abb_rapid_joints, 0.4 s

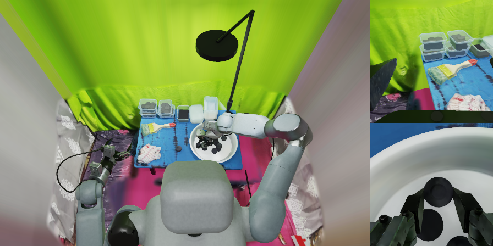R joints 42 60 -109 87 71 -15 -30, 501 -67 15, 5 42 -90, 99 -11 0, 34. L joints 99 -62 -73 -135 -39 34 25, 423 327 248, 93 -26 -26, -27 -96 -1, 101. Camera -104 22 1216, 54 -1 -84, -3 -100 -1
T_ROB_R: MoveAbsJ [41.9,59.9,-108.6,87.1,71.2,-15.3,-30.2], vmax, fine, tool0;
T_ROB_R: g_MoveTo 33.9;
T_ROB_L: MoveAbsJ [99.3,-62.4,-72.7,-134.7,-39.0,34.3,25.0], vmax, fine, tool0;
T_ROB_L: g_MoveTo 101.4;

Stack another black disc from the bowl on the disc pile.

T_ROB_R: MoveAbsJ [45.3,58.7,-108.4,89.0,71.4,-16.9,-32.1], vmax, fine, tool0;
T_ROB_R: g_MoveTo 25.7;
